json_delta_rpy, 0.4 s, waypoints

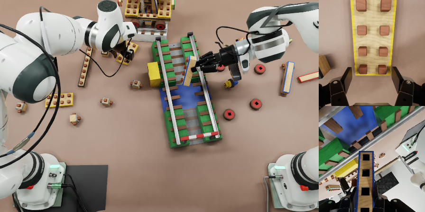R 400 -115 181, -15 92 -35, -85 6 52, 32. L 537 215 30, 0 1 -100, -40 -92 -1, 68. Camera -93 19 1035, 35 1 -94, 0 -100 -1

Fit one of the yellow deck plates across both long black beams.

{"right": {"position": {"x": -0.1, "y": -0.1, "z": -0.1}, "rotation": {"roll": -0.1, "pitch": 0.0, "yaw": 0.1}, "grip": 0.00}, "left": {"position": {"x": 0.4, "y": -3.6, "z": -4.3}, "rotation": {"roll": -0.5, "pitch": 0.1, "yaw": -0.6}, "grip": 0.78}}
